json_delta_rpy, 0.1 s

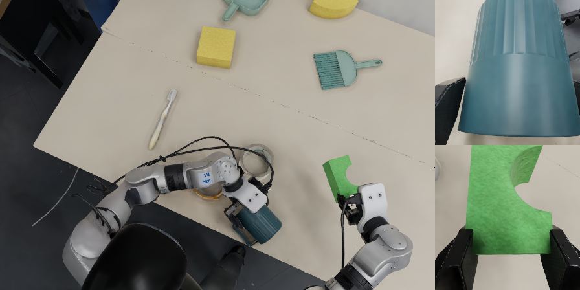R 374 -282 129, 55 50 -67, 67 -74 -1, 41. L 234 -116 50, -29 -70 -65, -94 33 7, 84. Camera 134 -65 928, 24 13 -96, 47 -88 0

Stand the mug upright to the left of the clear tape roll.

{"right": {"grip": 0.00}, "left": {"position": {"x": -0.9, "y": -1.7, "z": -0.7}, "grip": 1.00}}
